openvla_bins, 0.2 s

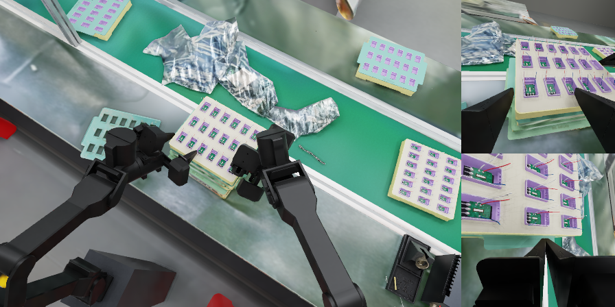R 71 4 764, -16 -30 94, 46 -86 -19, 0. L -125 -22 760, 65 -37 67, 73 54 -41, 82. Camera 855, 2 -39 -92

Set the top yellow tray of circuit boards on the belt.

124 127 128 128 128 128 0 131 129 127 128 128 128 244
